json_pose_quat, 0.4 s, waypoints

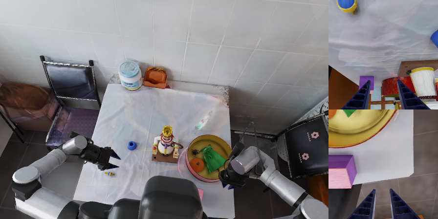R 233 -320 178, -16 3 -99, -16 -99 0, 23. L 304 262 115, 0 -60 -80, 100 -2 1, 41. Camera 28 0 1264, 49 3 -87, 11 -99 2
{"right": {"position": [0.233, -0.320, 0.178], "rotation": [0.009, -0.993, 0.081, 0.082], "gripper": 0.023}, "left": {"position": [0.304, 0.262, 0.115], "rotation": [0.225, 0.678, 0.664, -0.220], "gripper": 0.041}}

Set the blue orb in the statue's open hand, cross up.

{"right": {"gripper": 0.024}, "left": {"position": [0.259, 0.345, 0.058], "rotation": [0.171, 0.690, 0.682, -0.172], "gripper": 0.042}}
